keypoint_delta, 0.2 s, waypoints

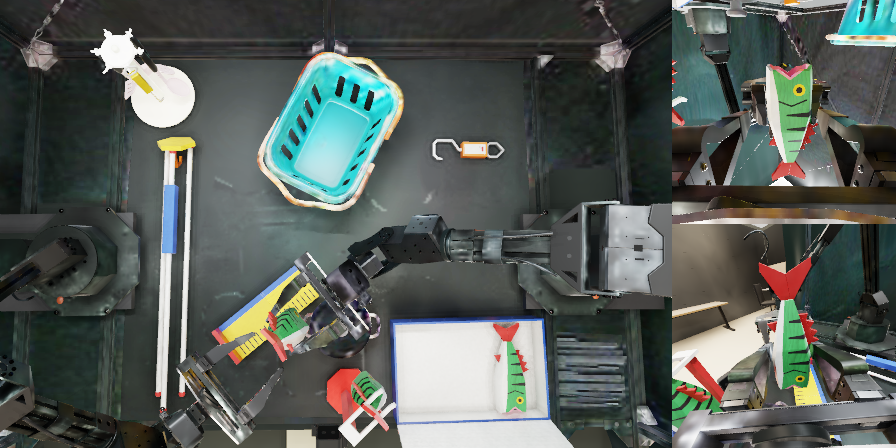R -61 683 -101, -78 -1 -62, -62 2 78, 52. L -103 705 -145, 76 1 65, -65 2 76, 60. Camera 888, 1 100 9, 100 -1 0

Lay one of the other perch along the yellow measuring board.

R498493495493497509511496483 L511506511498500504504500497
